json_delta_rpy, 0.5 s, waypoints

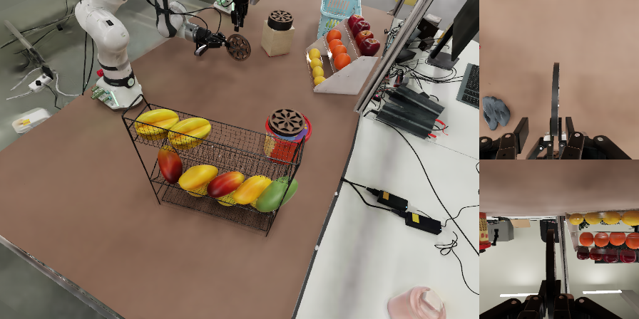R 266 -57 140, 100 6 -1, -6 100 0, 10. L 314 -44 238, 1 0 -100, 6 -100 0, 50. Camera 855 -1143 871, -23 54 -81, 88 47 6

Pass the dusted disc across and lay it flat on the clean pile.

{"right": {"position": {"x": 0.1, "y": 0.3, "z": 0.5}, "rotation": {"roll": 0.0, "pitch": -0.2, "yaw": 0.3}, "grip": 0.00}, "left": {"position": {"x": 7.3, "y": -10.6, "z": -5.9}, "rotation": {"roll": -0.3, "pitch": 0.9, "yaw": 0.4}}}
